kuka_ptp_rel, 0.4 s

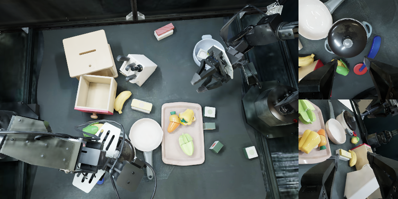R joints -61 3 55 76 82 152, 75 -183 146, -59 77 -25, 27 48 83, 48. L joints -15 4 10 -3 70 16, -107 99 164, -6 -9 -99, -86 51 1, 47. Camera -97 -12 714, 24 -3 -97, -9 -100 1

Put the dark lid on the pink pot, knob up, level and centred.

R: GRIP(48.6)
L: PTP_REL {A1 -0.06, A2 -0.06, A3 0.17, A4 0.01, A5 -0.13, A6 -0.07}
L: GRIP(47.8)
